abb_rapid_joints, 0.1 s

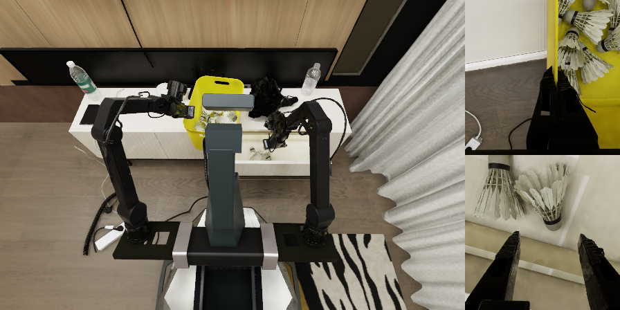R joints 17 110 -67 11 -4 3, 370 -208 -19, 16 14 -98, 23 -97 -10, 54. L joints -29 91 -75 13 18 -8, 431 183 180, 56 -13 -82, -15 -99 5, 3. Camera -198 -29 950, 48 1 -88, 2 -100 0
T_ROB_R: MoveAbsJ [17.3,110.5,-66.8,10.9,-4.4,3.2], vmax, fine, tool0;
T_ROB_R: g_MoveTo 53.5;
T_ROB_L: MoveAbsJ [-29.0,90.5,-74.6,12.7,18.3,-8.3], vmax, fine, tool0;
T_ROB_L: g_MoveTo 3.0;

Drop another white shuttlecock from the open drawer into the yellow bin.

T_ROB_R: MoveAbsJ [16.9,112.1,-66.2,9.1,-4.3,3.3], vmax, fine, tool0;
T_ROB_R: g_MoveTo 54.0;
T_ROB_L: g_MoveTo 0.0;
